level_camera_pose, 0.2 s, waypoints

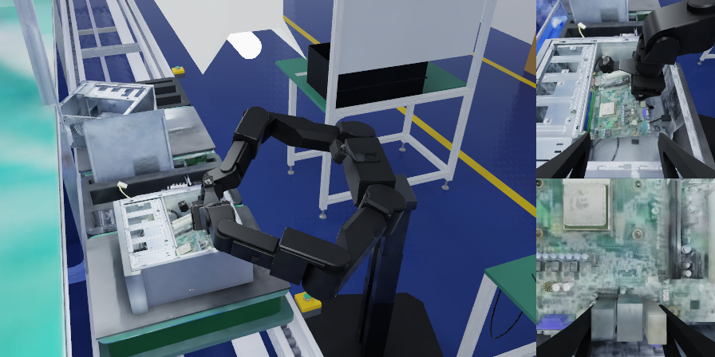R -198 1078 1297, -15 99 -5, -33 -1 94, 53. L -172 891 1123, -30 56 77, 94 5 32, 59. Base. Camera 1177, 0 56 83, 100 0 0
R451770574485599495467499594053 L457723531470556577594505532059 B500500500

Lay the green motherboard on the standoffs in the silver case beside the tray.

R448775574476597492466499594011 L457723531471556577595504532060 B500500498
